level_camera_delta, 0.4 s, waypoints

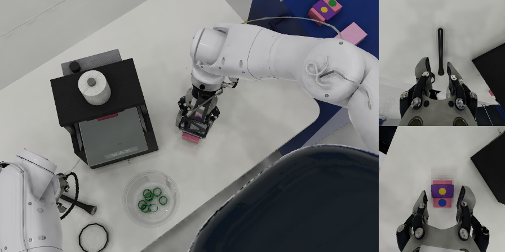R 12 1010 331, -19 86 -47, -93 -1 36, 70. L -317 998 144, -4 100 2, 41 0 91, 34. Camera 1052, 0 95 31, 100 0 0

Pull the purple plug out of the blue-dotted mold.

R501517499499500499470 L500500500500500500501
